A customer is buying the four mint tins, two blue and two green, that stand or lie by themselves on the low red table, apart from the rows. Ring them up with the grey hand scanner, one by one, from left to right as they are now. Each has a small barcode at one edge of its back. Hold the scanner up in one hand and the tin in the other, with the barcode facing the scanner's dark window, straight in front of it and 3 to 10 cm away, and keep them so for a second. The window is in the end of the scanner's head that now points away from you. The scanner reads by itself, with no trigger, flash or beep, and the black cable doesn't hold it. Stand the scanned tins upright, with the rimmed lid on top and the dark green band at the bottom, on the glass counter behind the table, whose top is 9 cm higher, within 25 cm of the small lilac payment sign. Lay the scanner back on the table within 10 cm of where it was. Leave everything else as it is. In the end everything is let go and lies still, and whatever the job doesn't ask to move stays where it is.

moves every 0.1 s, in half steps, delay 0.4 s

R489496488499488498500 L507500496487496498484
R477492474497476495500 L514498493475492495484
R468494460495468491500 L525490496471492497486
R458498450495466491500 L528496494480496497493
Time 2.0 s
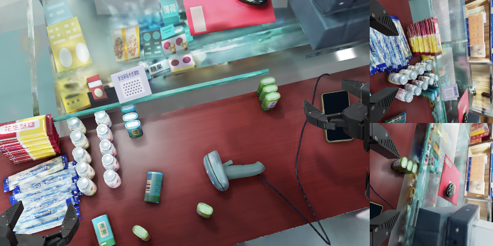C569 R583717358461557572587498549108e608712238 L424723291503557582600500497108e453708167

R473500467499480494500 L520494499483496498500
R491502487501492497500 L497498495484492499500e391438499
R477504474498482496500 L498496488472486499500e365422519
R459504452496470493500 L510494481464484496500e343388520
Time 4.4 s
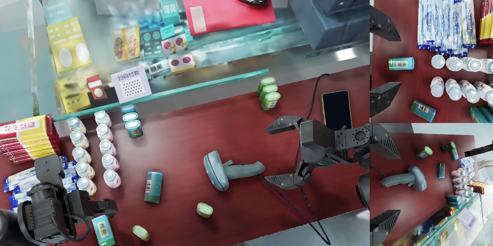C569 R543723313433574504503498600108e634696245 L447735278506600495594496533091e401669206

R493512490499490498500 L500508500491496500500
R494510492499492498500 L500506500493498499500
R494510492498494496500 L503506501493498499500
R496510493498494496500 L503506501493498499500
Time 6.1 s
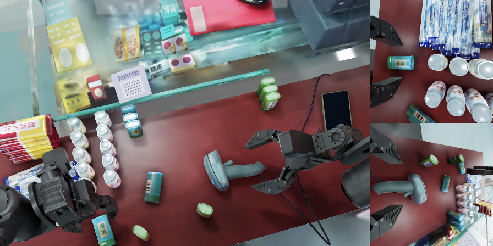C569 R538735310436577492487499599074e634695249 L448743278507598481593500537065e401666216

R497536499 L502524499
R499522498 L503516496
R499510498498500501460 L501508497500502500460e498490505
R499506498498500501460 L502504499500502500460e497488504
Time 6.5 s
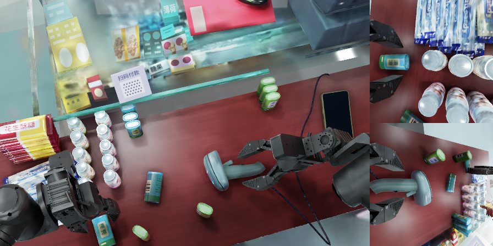C569 R537742311436577492486499599063e632697248 L448749278508598481593500537064e402666218

R497502499500500500460 L496500502500500500460
R497500499500500500464 L497500499500498500461
R499500498500500500467 L497500499500498500461
R499500498500500500467 L499500498500500500461
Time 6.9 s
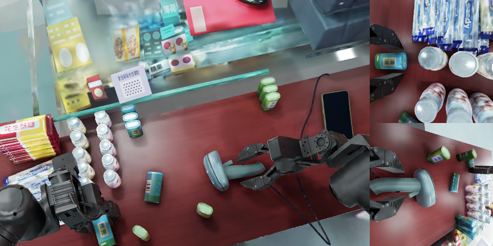C569 R537746311436577491485500599037e632697248 L449752278507598480593500536039e402667219

R499500498500500500467
R497486499 L501486502
R496474500 L499474503
R488454507507488501490 L501456511511508494490
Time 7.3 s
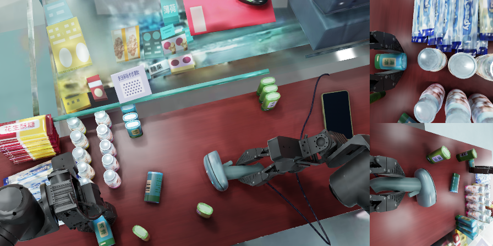C569 R537746311437577491485499599034e632697248 L449752278508598480593500536039e402666219

R481442512514478501490 L502444517520514491490
R472442519519470501490 L501440524526518489490
R466448520519468501490 L503440528527522486490
R464454526521468500490 L503442532527522488490
R462458527521468500490 L505444536527522488490
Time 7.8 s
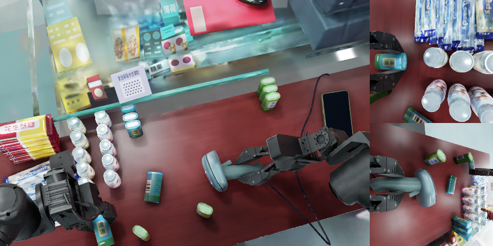C569 R535741311437577489480498598034e631697251 L449746278510598484594496533039e401664217

R458460527521466500490 L508448537528522485490
R453462527521466500490 L505448540528520485490
R451462528521468500490 L504448541527520488490
R451464528519468501490 L507450544527522488490
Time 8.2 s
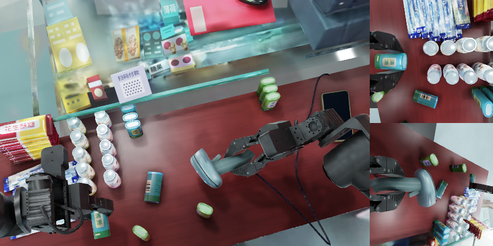C569 R528731314439578485459485590034e628694261 L451735284518598500597482515039e399659213

R450464529519468501490e460470566 L508450545527522486490
R451466531521468500490e460462566 L510452545528520485490
R452464530521466500490 L513452543528520485490
R451466528521466500490 L513454538527522486490
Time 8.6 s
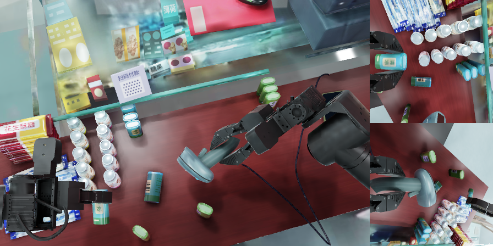C569 R518724318444581481436473572034e620691274 L453724292531593517595470492039e398656211

R450464529519468501490 L514454540527522486490
R451464528519468501490e448450557 L517454541527522486490
R451462528519468501490e450440556 L521454539527522486490
R457460530521468500490 L521454536527522486490
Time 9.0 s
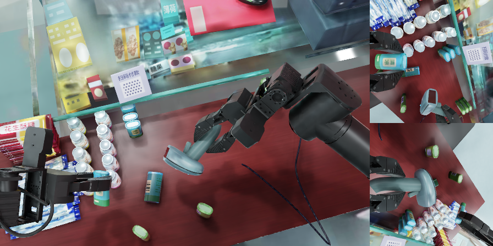C569 R508718323449583479421464550034e610685286 L455714301545585529588463471039e398655211

R458462524521468500490 L521458532527522486490
R464464521521468500490 L519462528528522485490
R474472518518470500490e456440532 L514474518525520487490
R481476515516474501490e468438528 L507486510521518489490
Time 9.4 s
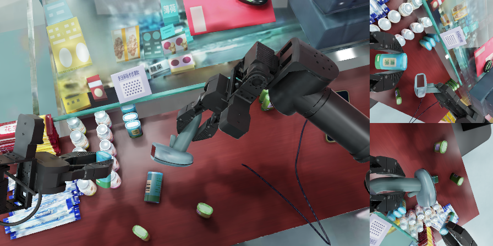C569 R500713327453585478413459529034e600678294 L458706308556575535580463452039e398655210

R495486512511486499490 L503496505510510493490
R497492506
hold
R498496501
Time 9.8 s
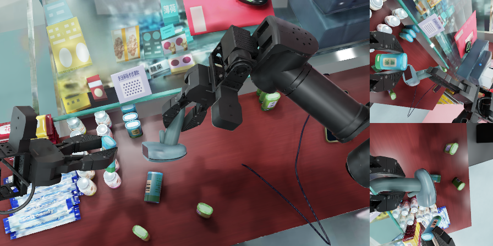C569 R493707330458588480410457500034e590669301 L462698314570560539565467432039e398656209

R500496500
R500496500
hold
hold
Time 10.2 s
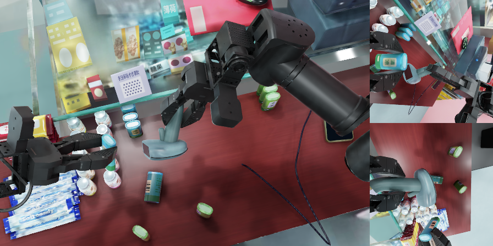C569 R493706331459589480409458498034e588666302 L461699314571559538564467431039e398656209

hold
hold
hold
hold
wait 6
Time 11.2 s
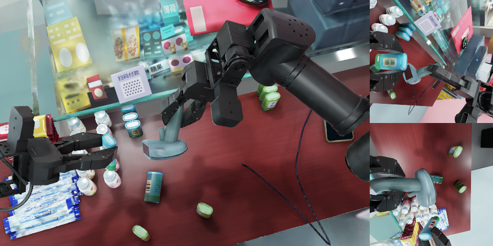C569 R493706331458589480410457498034e588666302 L462699314571559538564467431039e398657209

hold
hold
hold
hold
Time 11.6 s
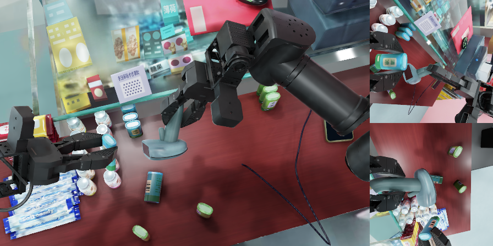C569 R493706331458589480410457498034e588666302 L462699314571559538564467431039e398657209

hold
L486496516508490503490
L474494532514478504490
L467498545515474503490
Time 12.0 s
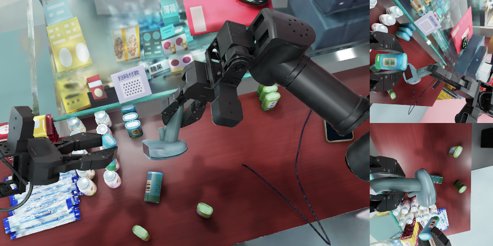C569 R493706331458589480410457498034e588666302 L462699314571559538564467431039e398656209

L468500555517474502490
L475502543513480502490
L474508545511480503490
L472508558514476504490
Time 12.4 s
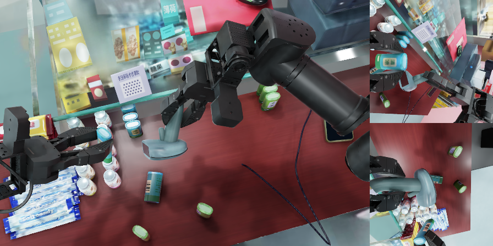C569 R493706331458589480410457498034e588666302 L458698319566557549572472436039e398656207

L481508546512482501490
L481510546512482501490
L473514560515476503490
L481514546511480503490
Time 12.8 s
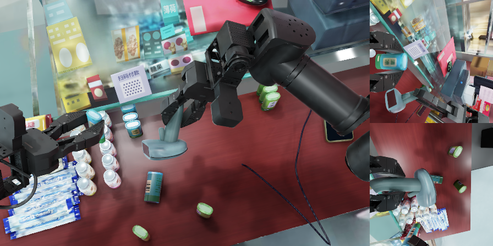C569 R493706331458589480410457498034e588666302 L451698332553552567584482448039e398657206

L483516545510480502490e512540514
L476514558515476503490e517552520
L481514546512480501490
L481516546512480501490
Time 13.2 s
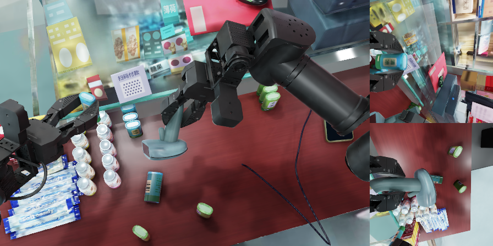C569 R493706331458589480410457498034e588666302 L447700342542546578590488459039e400663209

L475514560517476502490
L486518546513482502490
L484526542510480502490
L475526556515476503490
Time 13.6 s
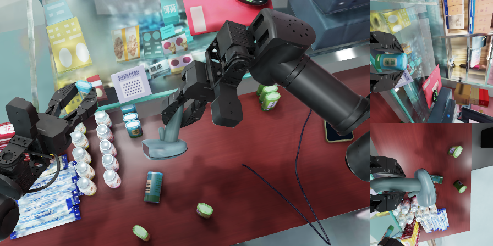C569 R493706331458589480410457498034e588666302 L443702352530539587595493471039e402670212

L487530543512482501490
L486532534507484501490
L485528531508486503490
L490530528507488501490
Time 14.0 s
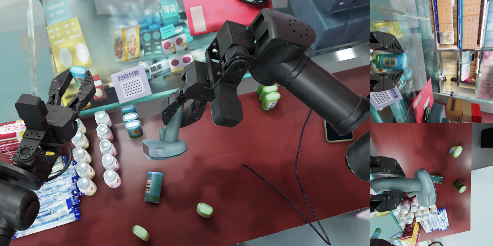C569 R493706331458589480410457498034e588666302 L439704363515530594599498485039e407678218

L489526522504488500490e531532515
L492518515503492501490
L492516511
L492514506
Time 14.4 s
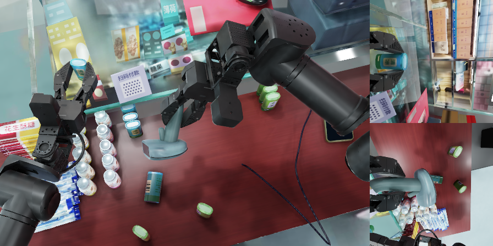C569 R493706331458589480410457498034e588666302 L436710370504523597600500496039e413685223

L496512505
L497512504
L499512503
L500512504
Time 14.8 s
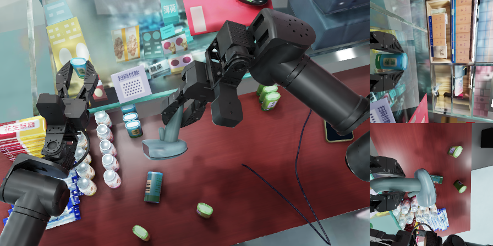C569 R493706331458589480410457498034e588666302 L435714373500521598600500500039e417690226

L499512503
L499506503
hold
hold
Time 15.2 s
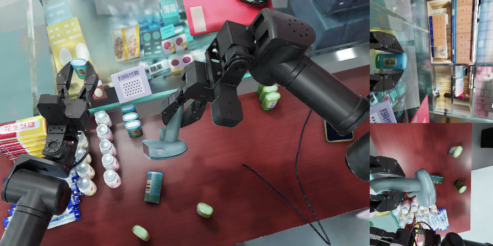C569 R493706331458589480410457498034e588666302 L435716374500521598600500500039e419691227

hold
hold
L500504500
L500508500
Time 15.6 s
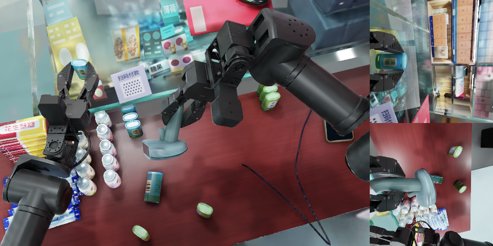C569 R493706331458589480410457498034e588666302 L434717375499521598600500501039e419691227

L502508499
L501506497
L501506497
L501506497
L501506497
L501506497
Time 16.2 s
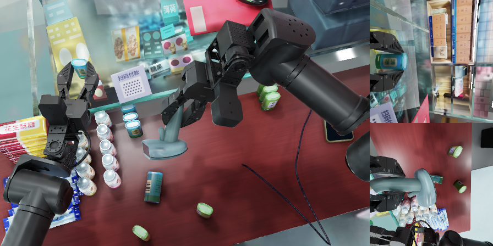C569 R493706331458589480410457498034e588666302 L435717375500520598600500500039e420691227

L499506498
L499506498
L499506498
L499506498
L499506498
L499504498
L499504498500500500519
L499504498500500500519
L500504500500500500516
L500490504502500499507
L500488504
L499490503
L501492502
L501494502
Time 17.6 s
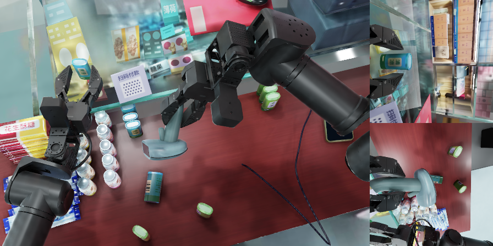C569 R493706331458589480410457498034e588666302 L434720374499522598600500500056e420692227

L503484480
L506472456
L510472438495504503500
L519478433490508503500
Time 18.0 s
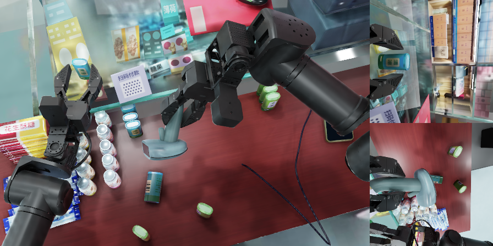C569 R493706331458589480410457498034e588666302 L434718374500521598600500500056e418691226

L521476432488508504500
L514486454493504504500
L516488453491506505535
L522494439486508503535
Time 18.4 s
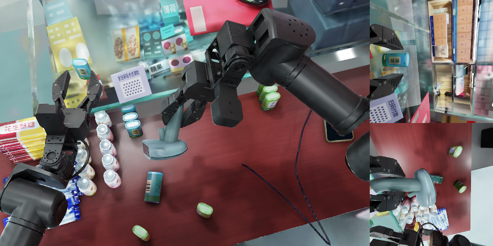C569 R493706331458589480410457498034e588666302 L436714366501523597600500499056e414688220

L523484432487510505527e471458454
L519490454490506503511e486476469
L518494452490506503500
L522494439487508505500
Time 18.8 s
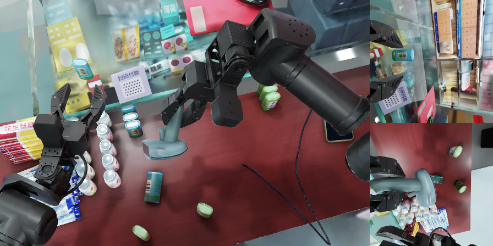C569 R493706331458589480410457498034e588666302 L440710355505530595600502494072e407680212

L524492431485510506500
L519494454491506505500
L516498453491506505500
L524502438486508503500
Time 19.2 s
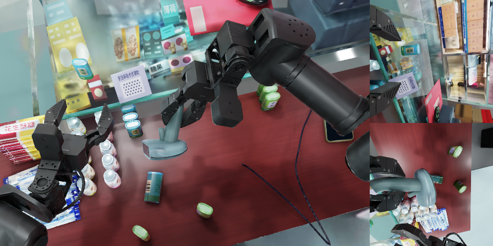C569 R493706331458589480410457498034e588666302 L444708342510540591599503488091e402672205

L526498430485510506500
L519500454489506506500
L519502454488506504500
L525502440486508503500
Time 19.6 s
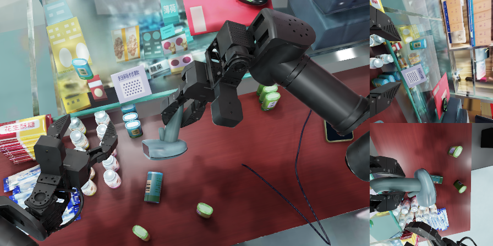C569 R493706331458589480410457498034e588666302 L448707333513546588599504483091e399663200

L527500431485510506500
L520502453491508505500
L520504453491508505500
L525510440486508503500
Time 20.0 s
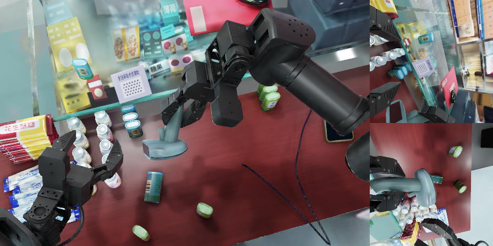C569 R493706331458589480410457498034e588666302 L453707320516555582597505477091e398651195

L531512430484510504500
L519508454490506503500e505450493
L520510451488506504500e506452494
L526516439485508506500
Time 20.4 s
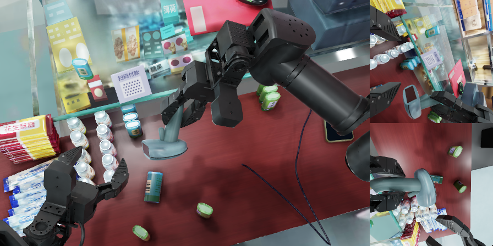C569 R493706331458589480410457498034e588666302 L457707311519561577596505472091e397642192

L532516431485510506500
L517510455490506503500
L517516455490506503500
L522524443487508505500
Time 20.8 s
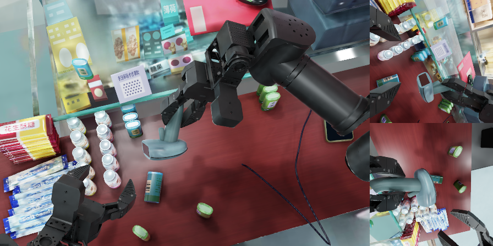C569 R493706331458589480410457498034e588666302 L463709298522569569594505466091e399631190

L530528432484510504500
L519520454488506504500
L516530458488506504500
L518538457488508504500
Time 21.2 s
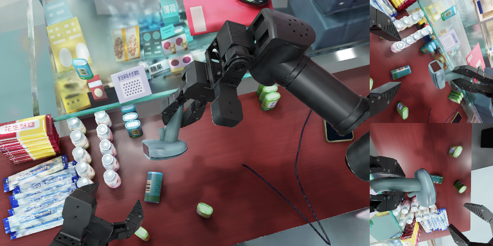C569 R493706331458589480410457498034e588666302 L468712288524575562592504460091e400626189

L521540455488508502500
L516534462488506502500
L509520479494504501500
L504520491496502502500
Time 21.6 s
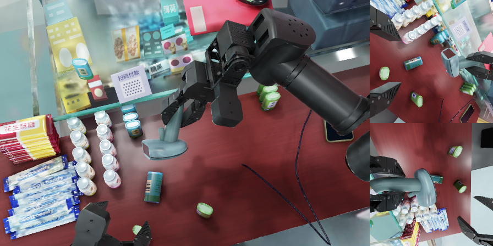C569 R493706331458589480410457498034e588666302 L471717279524579556590503456091e400625189

L504526491494502501500
L503526492492504502500
L500520496495502503500
L499516498496502502500
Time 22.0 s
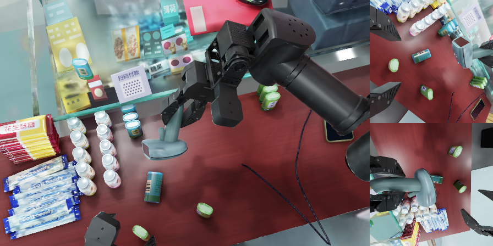C569 R493706331458589480410457498034e588666302 L474722274525583550588502452091e399629191

L500514496
L498514496496502502500
L502514495
L501514497498500501500
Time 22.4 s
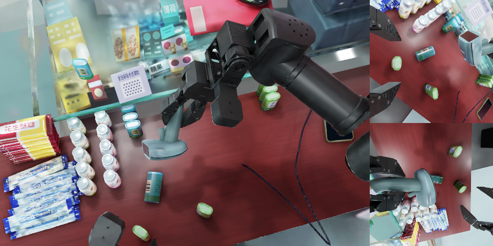C569 R493706331458589480410457498034e588666302 L475727272526585545587501450091e398636193

L498510496
L496506497
L497504499
L496504497
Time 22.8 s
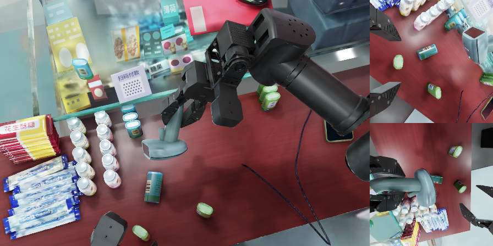C569 R493706331458589480410457498034e588666302 L475729272526586544586500449091e397639193

hold
L499502498
L499502498
hold
hold
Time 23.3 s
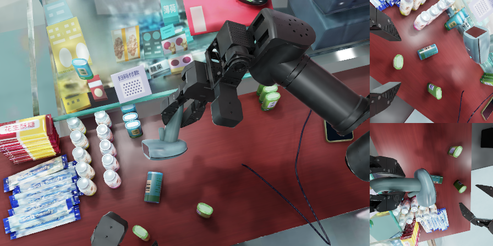C569 R493706331458589480410457498034e588666302 L475730271525586544586500449091e397640193

hold
hold
L503518501498504501472
L505534504498508501472
